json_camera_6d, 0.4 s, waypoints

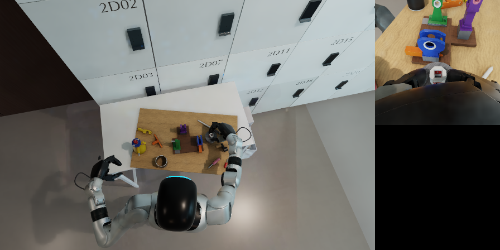R 124 55 1177, -76 37 54, -22 -92 33, 27, tips -27 67 135, -27 101 127, -55 42 57. L -307 199 1041, 81 8 58, -15 -93 33, 29, tips 26 63 128, 31 101 127, 56 43 50. Camera 1181, 1 -36 -93
{"right": {"position": [0.124, 0.055, 1.177], "rotation": [-0.615, -0.135, -0.777, -0.215, -0.919, 0.330], "gripper": 0.027, "thumb": [-0.027, 0.067, 0.135], "index": [-0.027, 0.101, 0.127], "middle": [-0.055, 0.042, 0.057]}, "left": {"position": [-0.307, 0.199, 1.041], "rotation": [-0.571, 0.353, 0.742, -0.149, -0.933, 0.329], "gripper": 0.029, "thumb": [0.026, 0.063, 0.128], "index": [0.031, 0.101, 0.127], "middle": [0.056, 0.043, 0.050]}}

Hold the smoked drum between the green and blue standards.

{"right": {"position": [0.131, 0.052, 1.172], "rotation": [-0.615, -0.135, -0.777, -0.215, -0.919, 0.330], "gripper": 0.036, "thumb": [-0.027, 0.067, 0.135], "index": [-0.027, 0.101, 0.127], "middle": [-0.055, 0.042, 0.057]}, "left": {"position": [-0.306, 0.199, 1.041], "rotation": [-0.570, 0.352, 0.742, -0.148, -0.933, 0.329], "gripper": 0.034, "thumb": [0.026, 0.063, 0.128], "index": [0.031, 0.101, 0.127], "middle": [0.056, 0.043, 0.050]}}
